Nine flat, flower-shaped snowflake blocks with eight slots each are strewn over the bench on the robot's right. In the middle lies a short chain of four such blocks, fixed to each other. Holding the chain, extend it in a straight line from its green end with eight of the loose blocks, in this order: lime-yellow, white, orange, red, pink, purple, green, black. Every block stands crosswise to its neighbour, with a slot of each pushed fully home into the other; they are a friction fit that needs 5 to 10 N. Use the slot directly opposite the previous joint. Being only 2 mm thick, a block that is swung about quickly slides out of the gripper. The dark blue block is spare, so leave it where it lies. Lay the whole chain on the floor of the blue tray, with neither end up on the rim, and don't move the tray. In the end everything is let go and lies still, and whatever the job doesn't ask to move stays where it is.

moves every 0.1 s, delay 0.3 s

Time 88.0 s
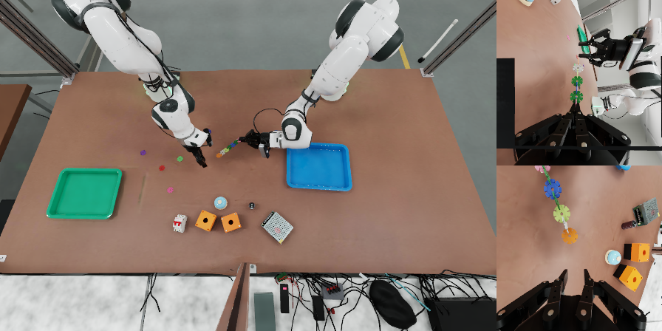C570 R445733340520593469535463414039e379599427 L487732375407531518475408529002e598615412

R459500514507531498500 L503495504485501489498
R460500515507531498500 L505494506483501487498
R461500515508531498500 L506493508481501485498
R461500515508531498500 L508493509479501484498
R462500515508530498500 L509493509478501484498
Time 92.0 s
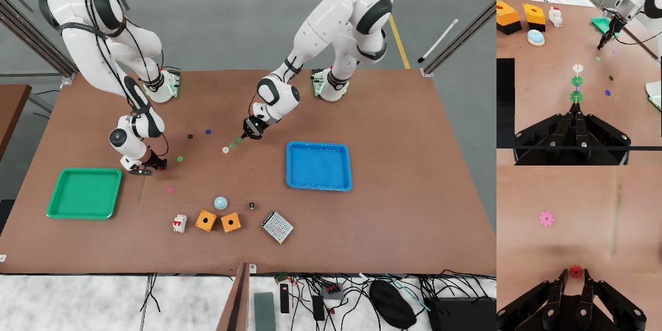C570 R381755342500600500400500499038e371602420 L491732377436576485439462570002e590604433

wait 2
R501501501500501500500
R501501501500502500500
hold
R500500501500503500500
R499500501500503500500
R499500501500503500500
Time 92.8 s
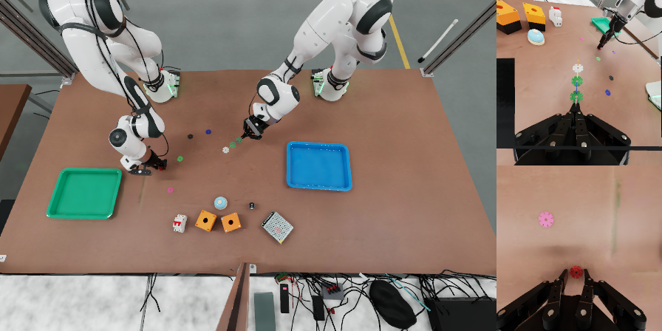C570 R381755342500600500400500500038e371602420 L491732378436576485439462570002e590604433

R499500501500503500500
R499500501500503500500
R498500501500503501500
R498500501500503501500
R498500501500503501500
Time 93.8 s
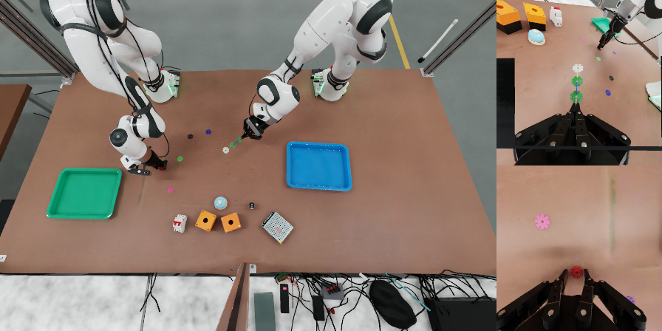C570 R381755342500600500400500507038e372602420 L492732377436576485439462569002e590604433

R500499500500503500500
R500499500500503500500
R500499500500503500500
R500499500500503500500
R500499500500503500500
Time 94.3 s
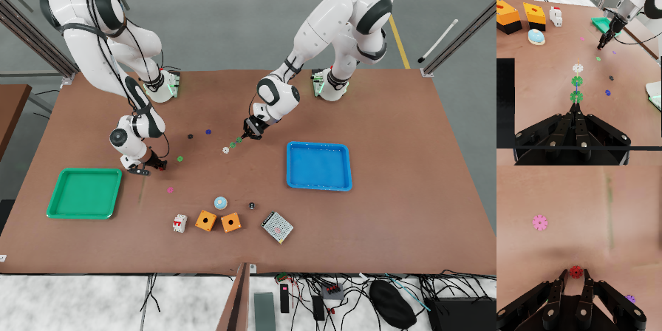C570 R381755343500600500401500511038e372602420 L491732378436576485439462569002e590604433

R501499500500503500500
R501499500500503500500
R501499500500503500500
R500500500500503499500
R500500500500503499500
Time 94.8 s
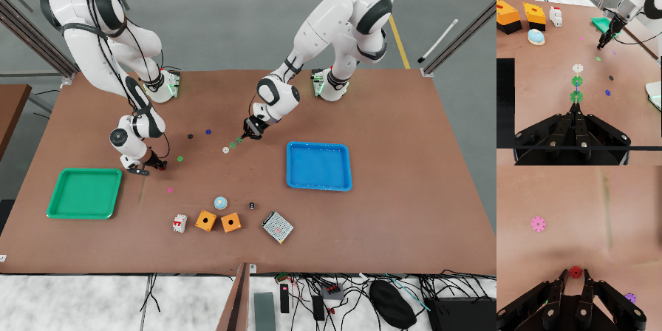C570 R381755342500600500401500515038e372602420 L491732378436576485439462569002e590604433

hold
R499500500500502500500
hold
R499501500
R499502500
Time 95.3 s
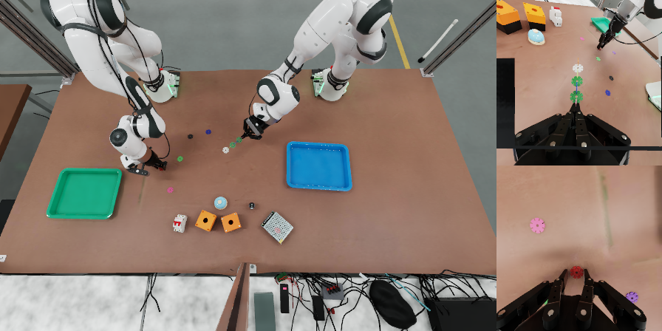C570 R381755342500600500402500518038e372602420 L491732378436576485439462569002e590604433

R500503500
R500504500
R500505499
R500506499
R500507499
R500507499
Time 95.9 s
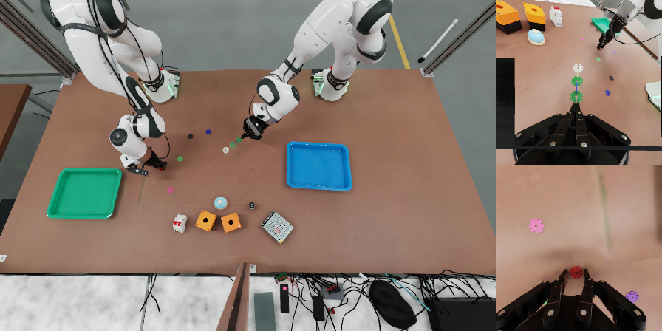C570 R381755343500600500402500519038e372602420 L491732378436576485439462569002e590604433

R500507499
R500507498
R501507498
R501506498
R501505498
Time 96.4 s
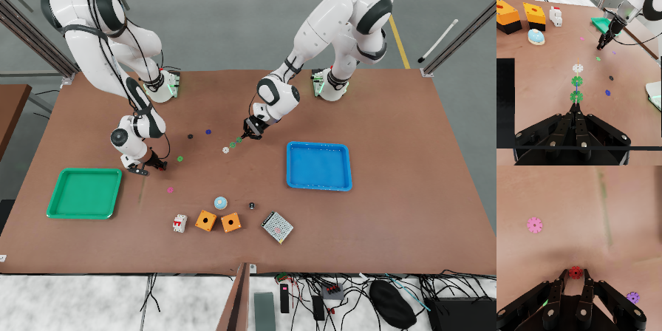C570 R380756343500600500402500519038e372603419 L491732378436576485439462569002e590604433

R501504498
R501504498
R501503498
R501503498
R501502498
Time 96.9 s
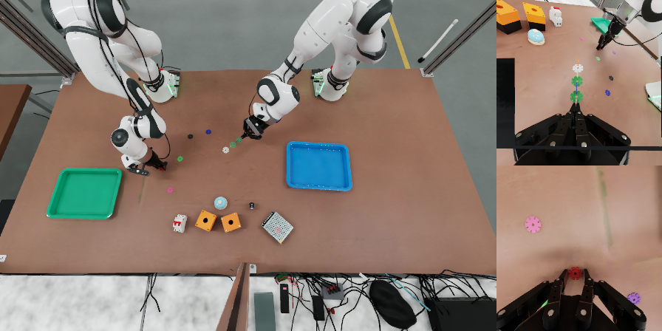C570 R380757343500600500402500519038e373603418 L491732378436576485439462569002e590604433

R501502498
R501502498
R501502498
R501502498
R501502498
R501502498
R500502498
R500502499
R500502499
R500502499
R500502500
R499502500
R499502500
R499502500
R500501500
R500499500
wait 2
R500498501501500500491
R500498501501500500491
R500498501501500500463
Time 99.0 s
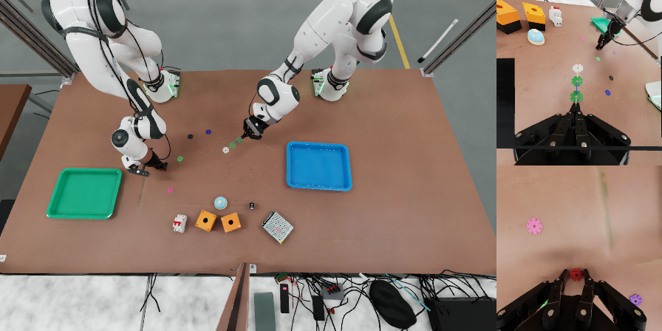C570 R381757342500600500402500519039e373604418 L491732378436576486439462570002e590604433

R500499503501500500470
R500499503501500500470
R500498503501500500470
R500498503
R500498503
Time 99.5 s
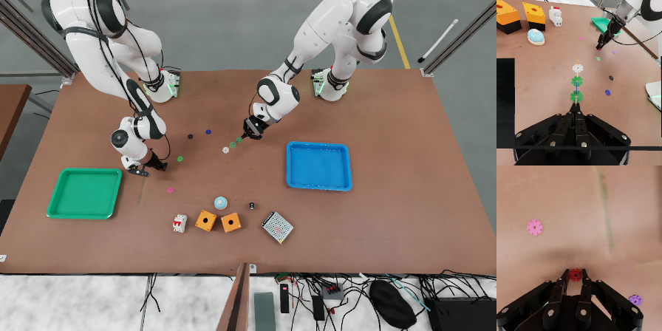C570 R381757342500600500402500519031e372604418 L491732378436576486439462570002e590604433

R500498503
R500498502
R500498502
R500498502
R500498502
R500498502
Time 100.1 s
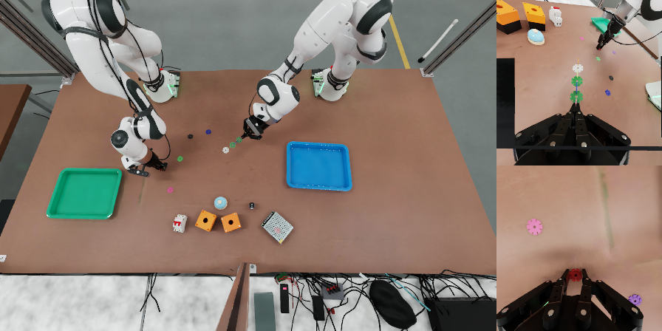C570 R381757342500600500402500519031e372604418 L491732378436576486439462570002e590604433

R500498502
R500498502
R500498502
R500498502
R500498502
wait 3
R500495501500498500490
R500491501500496500490
R500482500500491499490
R500474498501487499490
R505471498501481498490
R510471496502477498490
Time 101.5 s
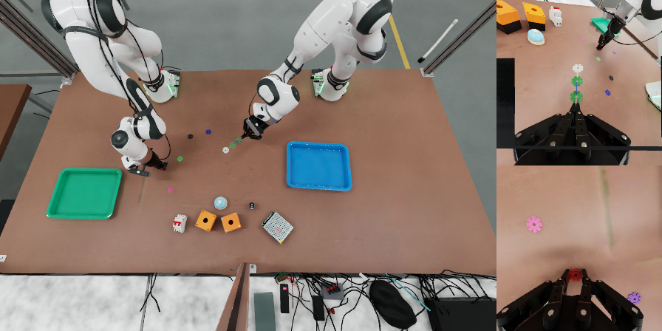C570 R381757343500600502402500518031e372603419 L491732378436576486439462570002e590604433

R518477494502474497490
R523483492502473497490
R525489491503472497490
R526492490503472498490
R525493489503471498490
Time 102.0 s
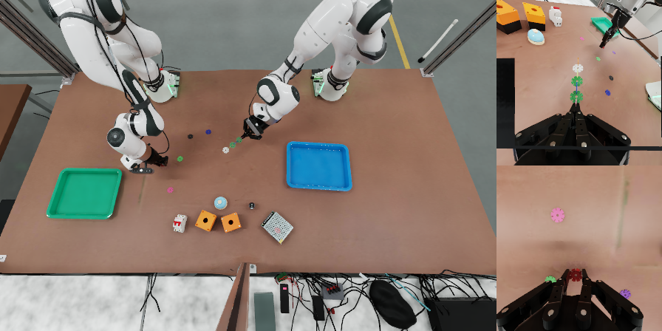C570 R386748345503600506400503494031e372600424 L491732378436576486439462570002e590604433

R524494487503471498490
R523496486503471498490
R523498485503471499490
R523500485503471499490
R524501484503471499490
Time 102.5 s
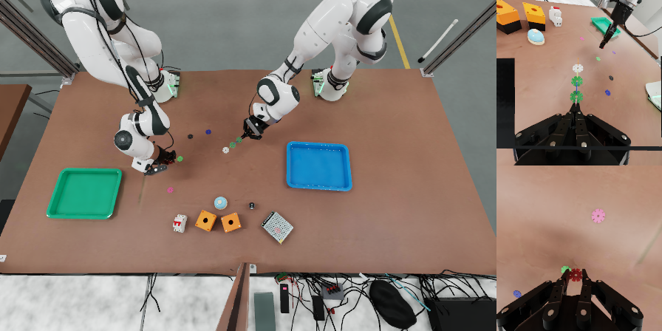C570 R398744347505599513408510461031e373600424 L491732378436576486439462570002e590604433

R524502484503471499490
R524501483503471498490
R525501483503471498490
R525501483502471498490
R526501483502471499490
